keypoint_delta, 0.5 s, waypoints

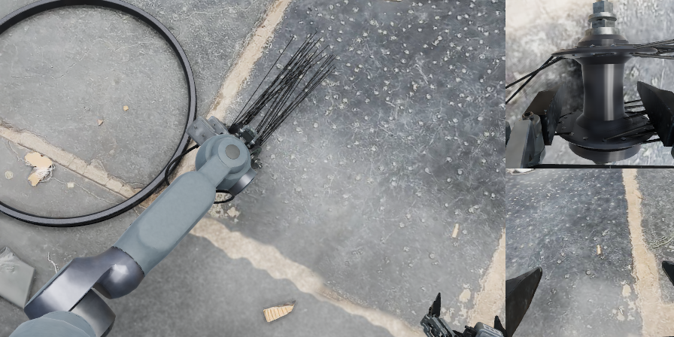R 367 1094 121, 29 56 77, 93 4 -38, 101. L -31 1298 492, 7 89 45, 70 -36 61, 62. Camera 1333, 0 95 32, 100 0 0

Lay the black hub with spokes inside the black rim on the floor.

L500503503468515473533482530
